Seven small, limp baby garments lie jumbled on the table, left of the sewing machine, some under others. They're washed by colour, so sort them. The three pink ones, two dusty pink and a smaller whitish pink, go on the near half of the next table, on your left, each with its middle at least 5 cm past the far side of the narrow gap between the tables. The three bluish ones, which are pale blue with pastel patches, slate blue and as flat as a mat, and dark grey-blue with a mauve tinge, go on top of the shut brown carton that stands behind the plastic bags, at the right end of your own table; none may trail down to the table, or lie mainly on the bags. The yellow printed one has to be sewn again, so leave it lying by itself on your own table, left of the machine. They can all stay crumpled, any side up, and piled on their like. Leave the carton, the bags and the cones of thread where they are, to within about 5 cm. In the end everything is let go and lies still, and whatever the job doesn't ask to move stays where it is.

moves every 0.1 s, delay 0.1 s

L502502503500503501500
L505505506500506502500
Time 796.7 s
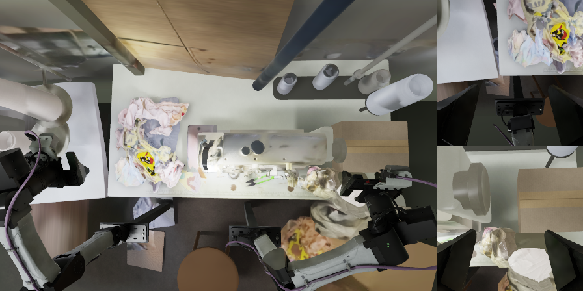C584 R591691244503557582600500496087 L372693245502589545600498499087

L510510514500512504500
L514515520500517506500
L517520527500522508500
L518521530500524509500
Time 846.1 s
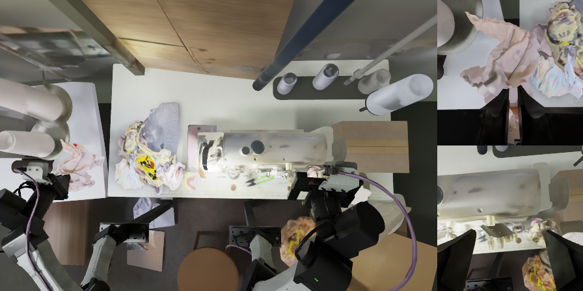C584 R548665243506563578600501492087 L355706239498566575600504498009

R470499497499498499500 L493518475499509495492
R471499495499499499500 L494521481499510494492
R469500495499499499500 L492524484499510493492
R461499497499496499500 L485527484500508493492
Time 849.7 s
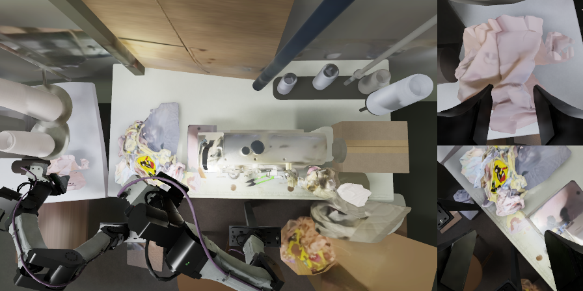C584 R443680230446570547565500576087 L324746237502570571600506492049

R461517506502491501500 L511506494497500495500
R462521506502492501500 L507502497499500497500
R461522505502492501500 L503500499
R457526505502491501500
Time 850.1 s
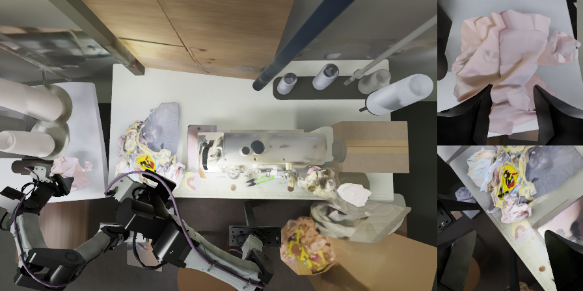C584 R433686230444571542560500580087 L327748236505572569600501491050

R462522505501492501500
R464526506501493500500
R465527507501493501500
R462532507501493501500
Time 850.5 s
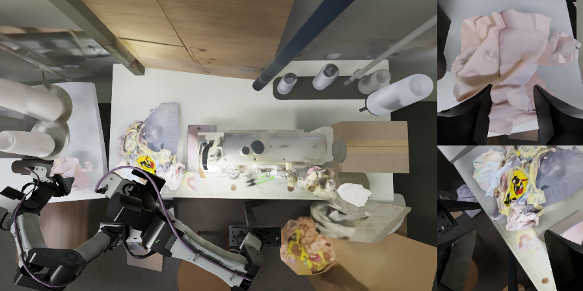C584 R424694230442572538554500584087 L327748236506573569600501491050

R468528506501493500500
R467529507502494500493 L500491497502499500500
R466530507502494501493 L500484493503497500500
R464535507501493501495 L500478490504495500500
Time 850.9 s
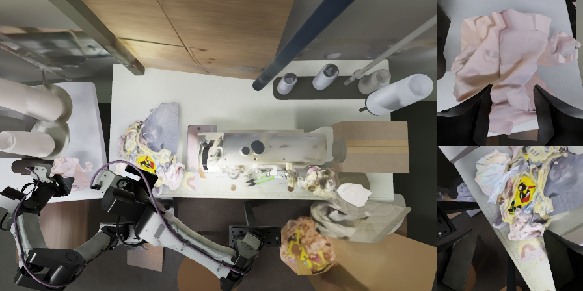C584 R416703232442574534550500586083 L328748235506573569600501491050

R469531506501494500500 L499480492505495500500
R469532506501494500500 L498475490506494499500
R467532505501494500500 L498470489507492498500
R464536506501494500500 L497463487508491498500
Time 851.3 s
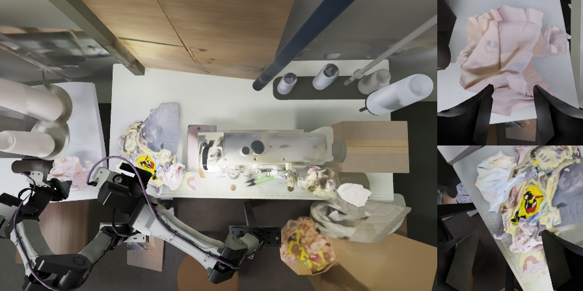C584 R409713233442575531547500588080 L329742232502571570600501496050

R469531505501494500500 L497466492508493499500
R468527506502494501495 L496460497508493500500
R466522506502494503495 L495452501507492501500
R464520507503494504500 L493447501507491502500
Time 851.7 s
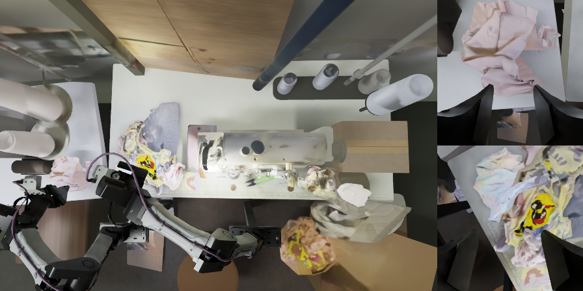C584 R403726234445579527543500590077 L330735228499569573600499503050

R468517506502495503500 L493443503507490502500
R473512504502495503500 L495444502506490501500
R477505504503496504500 L496449503505490500500
R479503503503496504500 L496453503504491501500
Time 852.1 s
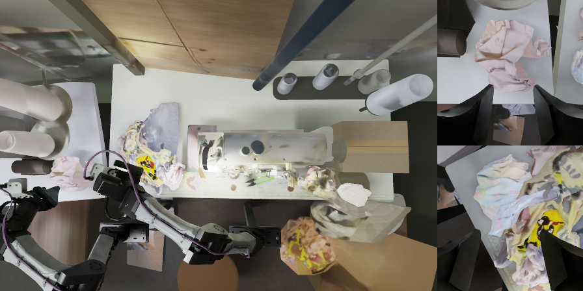C584 R397733235444579525541500591076 L330720228492565576599499511050

R480504503503496503500 L496460502503491501500
R480505503502497503500 L495465502502492502500
R483505502502497503500 L495472502501494503500
R483506502502497502500 L494479501501495504500
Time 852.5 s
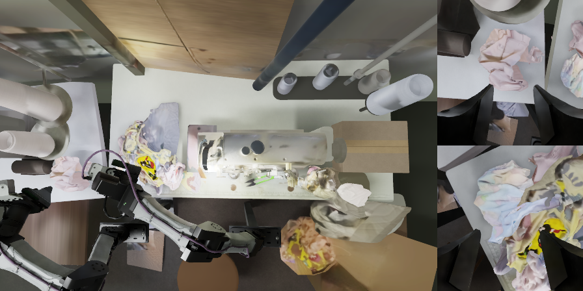C584 R394734235444579524540500592076 L331711228489563577598497517050

R482507502502497502500 L492484501501496504500
R481508502502496502500 L491486501501497505500
R484507501502497502500 L490485502502498505500
R484506501502497502500 L490485503502498506500
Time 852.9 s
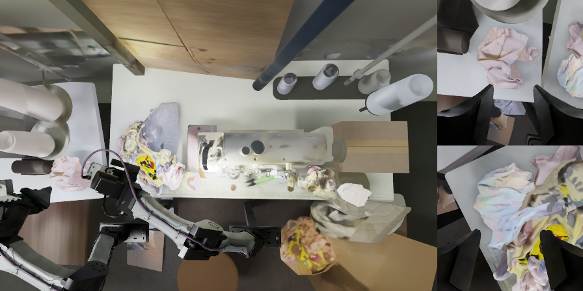C584 R393737236444579524539500592076 L332710228488564576598495519050

R483504502502497503500 L489484503502498506500
R482505502502497503500 L490488503502498505500
R483507502502497502500 L492492503502499504500
R485505501502497502500 L494497502501499503500
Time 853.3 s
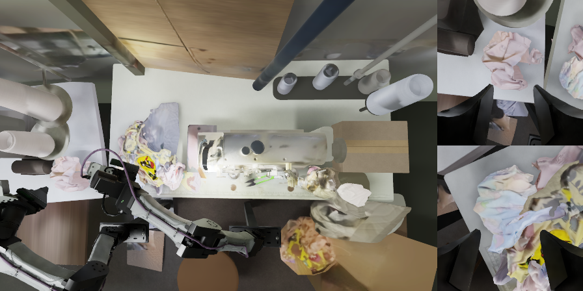C584 R391738236444579523538500592076 L331707228486563576598498520050

R486503501502497502500 L495497502
R488501500502497503500 L495497502
R488500501502497503500 L497498502
R489500500502498503500 L498498502
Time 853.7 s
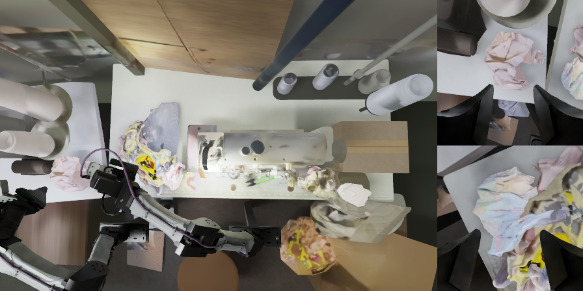C584 R390739236444579523538500593076 L330706228484563576598499521050

R490501500501498502500
R491501500
R493501500
R497500500
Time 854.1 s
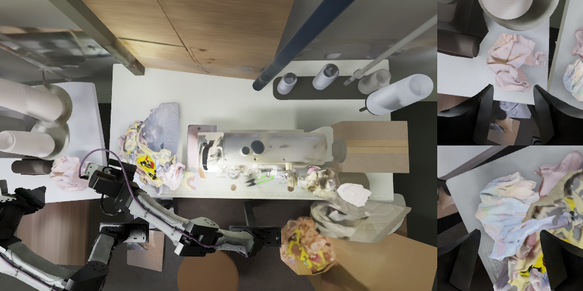C584 R388740236442578523536500593076 L329706229483562577598500521050

R499499501
R499498501
hold
hold
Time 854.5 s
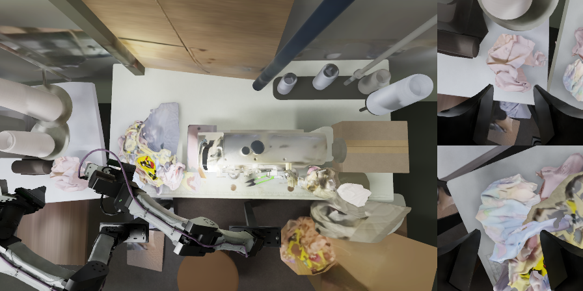C584 R388740236441578523536500593076 L329706229483562577598501521050

hold
R501502500
R501502500
R501502500
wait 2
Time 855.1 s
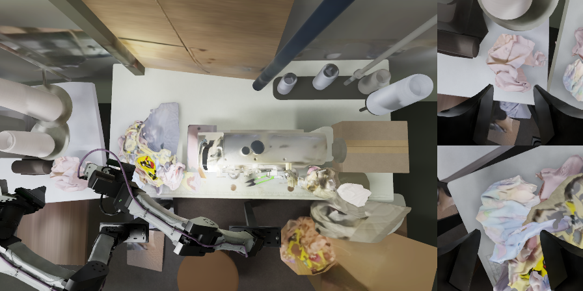C584 R387739236441578523536500593076 L329706229483562577598501521050

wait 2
R497507500500495499500
R492513500500490498500
R487522501499484496494
R485529501498480494494
R491532499498481492495
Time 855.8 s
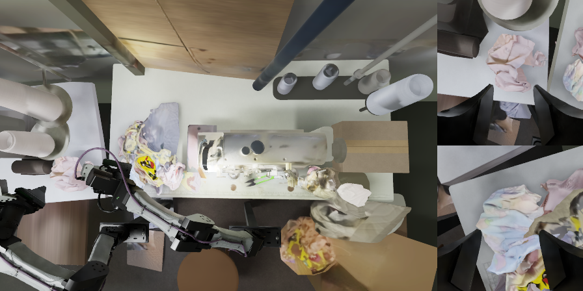C584 R382743237439577517526499596072 L329706229483562577598501521050

R498532495497483491500
R506523494497488492500
R508517496497492493500
R510516497497495494500
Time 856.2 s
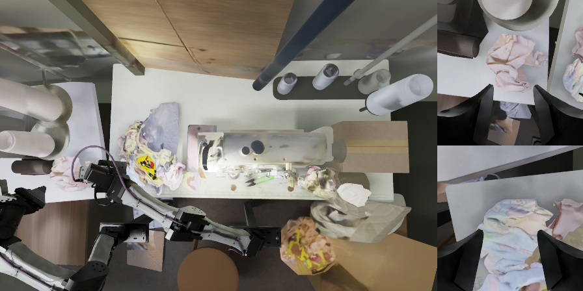C584 R377751236441580508511498599069 L329706229483562577598501521050

R510514498497497494500
R511519498497499494500
R511520498496500494500
R512522497496500493500
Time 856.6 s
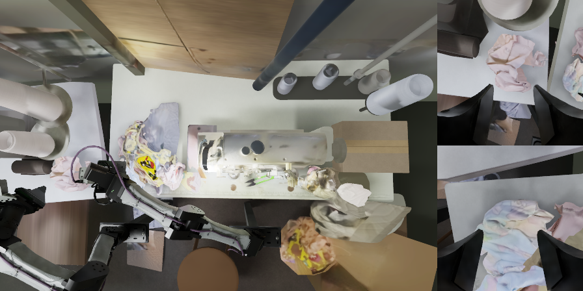C584 R377752236441580507508497600069 L329706229483562577598501521050

R512525497496500493500
R512527497496500492500
R512529497496501492500
R513530496495501492500
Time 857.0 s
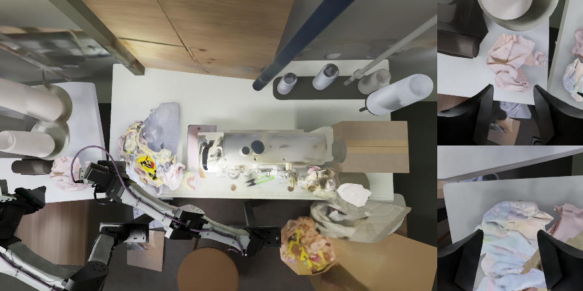C584 R377753236441581507507497600069 L329706229483562577598501521050

R513523496496501493500
R513520497496501493500
R513520497496501493500
R513520497496502493500
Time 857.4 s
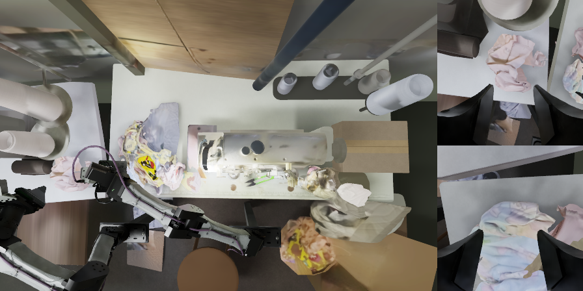C584 R377755236442581506507497600069 L329706229483562577598501521050

R513520497496501493500
R513520497496501493500
R513519497496501493500
R512518496496501494500
R511517497497501494500
R510516497497501494500
R510516497497501495500
R510515497497501495500
R509515497497501495500
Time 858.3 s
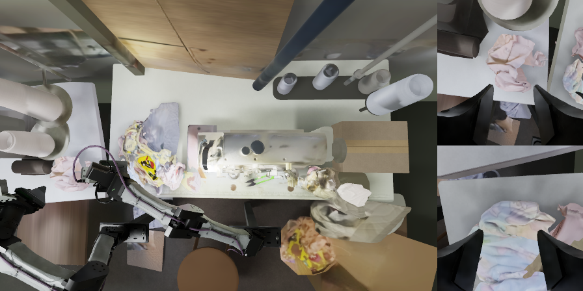C584 R377756237442581506507497600069 L329706229483562577598501521050

R509514497497501495500
R509514497497501495500
R509514497497501495500
R509514497497501495500
R509514497497501495500
R508514497497501495500
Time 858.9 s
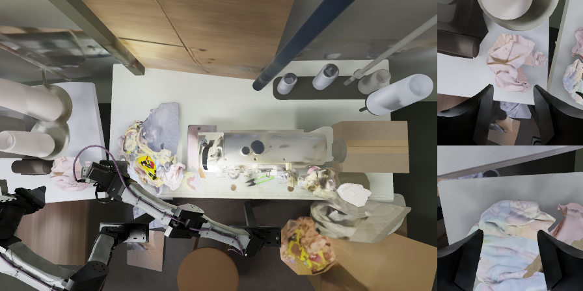C584 R377756237442582506507497600069 L329706229483562577598501521050

R508514497497501495500
R508514497497501495500
R508514497497501495500
R508513497497501495500
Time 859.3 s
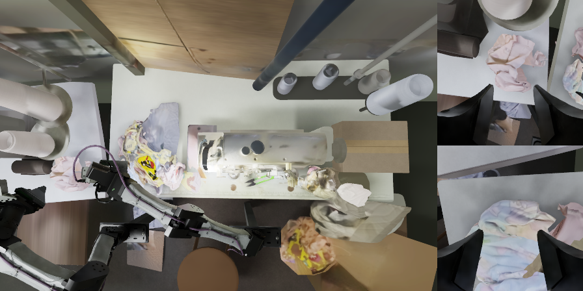C584 R377756237443582506507497600069 L329706229483562577598501521050

R508513497497501496500
R507516497497501496500
R505519498498501497500
R504520498498501498500
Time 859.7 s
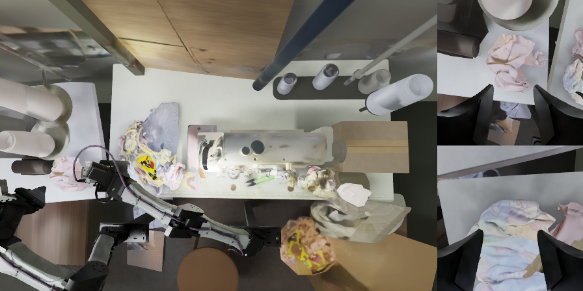C584 R377756237443582506507497600069 L329706229483562577598501521050

R504520498498501498460
R504519498497501497460
R505519495497500496460
R510523494496500493468
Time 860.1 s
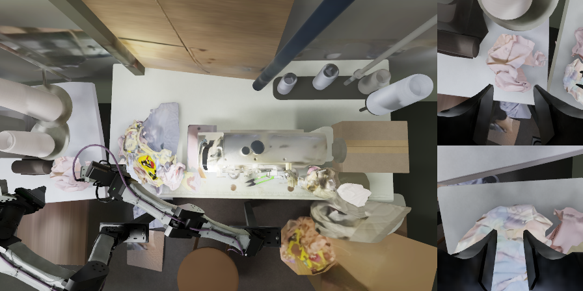C584 R376755238439579507507497600030 L329706229483562577598501521050

R511523493496500493473
R514524491495500492492
R512521487495500492492
R510520486496499492492
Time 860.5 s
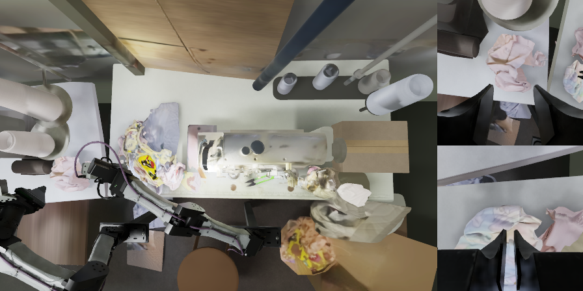C584 R376756241439579508509496600009 L329706229483562577598501521050

R510519485496499492492
R510519485496499492492
R510519485496499492492
R510519485496499492492
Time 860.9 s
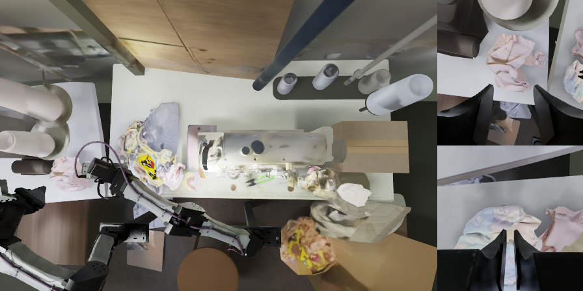C584 R376756241439579508509496600009 L329706229483562577598501521050

R510519485496499492492
R510519485496499492492
R510519485496499492492
R510519485496499492492
R510519485496499492492
R510519485496499492492
R510519485496499493492
R510519485496499492492
R510519485496499492492
R510519485496499493492
R500500500500500500492
hold
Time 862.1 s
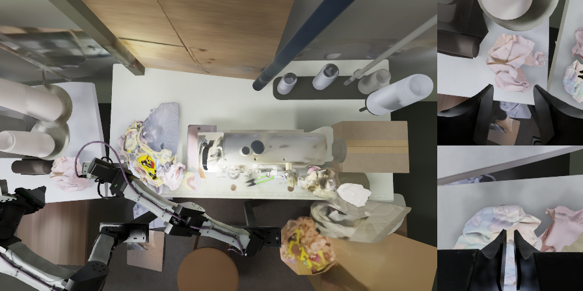C584 R376756241439579508509496600009 L329706229483562577598501521050

hold
R499501497
R499501496
R499501497
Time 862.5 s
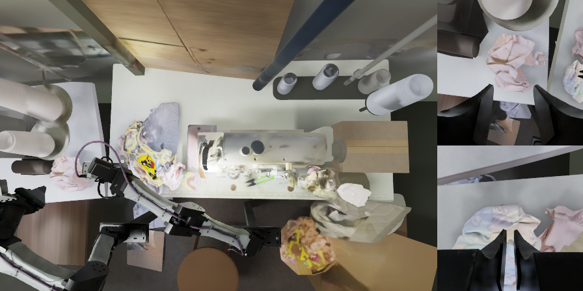C584 R376756241439579508509496600009 L329706229483562577598501521050

R499495495
R500489493499499501492
R501483492498499502492
R502478491498498502492
R502473489497498503492
R502467487497498504492
R502468487497498503492
R502468487498498503492
R502469488498498503492
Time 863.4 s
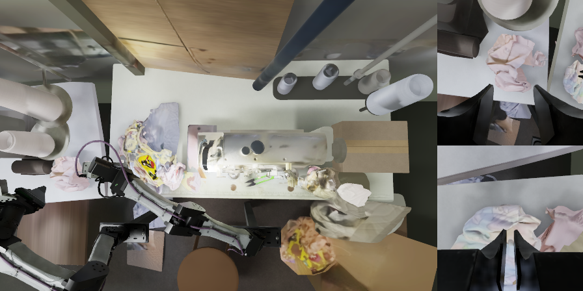C584 R376756241439579507509497600009 L329706229483562577598501521050

R503469489498499503492
R503469489498499503492
R502468489498499503492
R501470491499499503492
R498470497501500504492
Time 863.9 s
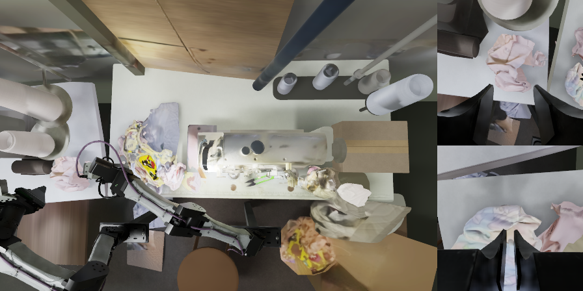C584 R378756239440580504508501600009 L329706229483562577598501521050

R494472501503500506492
R490474504505500507492
R488478506505500507492
R488484507505500506492
